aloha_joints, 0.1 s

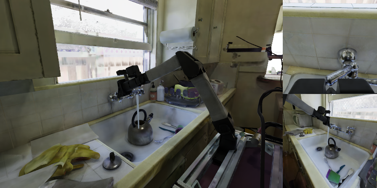R joints 8 123 95 5 1 0, 608 80 163, 91 11 -39, 12 -99 0, 0. Camera -77 617 408, 65 -72 -25, -74 -67 0
[0.133, 2.143, 1.655, 0.082, 0.011, 0.005, 0.00]

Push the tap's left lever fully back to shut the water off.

[0.128, 2.223, 1.801, 0.013, 0.012, 0.006, 0.00]
